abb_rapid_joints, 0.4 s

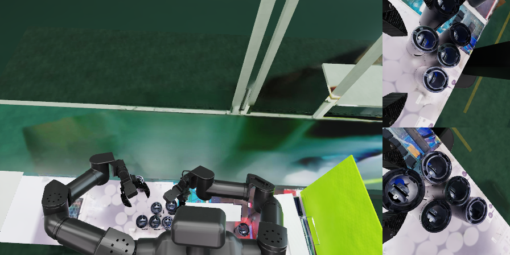R joints -52 -19 86 -103 4 33 65, 240 117 162, -34 37 -87, 74 67 0, 61. L joints -82 70 -113 -96 3 -39 -69, 251 286 212, -43 -24 -87, -50 87 0, 86. Camera -4 28 1489, 48 -1 -88, 1 -100 1
T_ROB_R: MoveAbsJ [-51.7,-19.5,86.4,-103.5,3.5,33.4,64.7], vmax, fine, tool0;
T_ROB_R: g_MoveTo 60.9;
T_ROB_L: MoveAbsJ [-82.3,70.5,-112.6,-96.5,3.0,-39.5,-69.3], vmax, fine, tool0;
T_ROB_L: g_MoveTo 86.4;

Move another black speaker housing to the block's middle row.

T_ROB_R: MoveAbsJ [-51.6,-18.7,86.6,-102.5,3.6,32.8,64.4], vmax, fine, tool0;
T_ROB_R: g_MoveTo 50.6;
T_ROB_L: g_MoveTo 86.2;
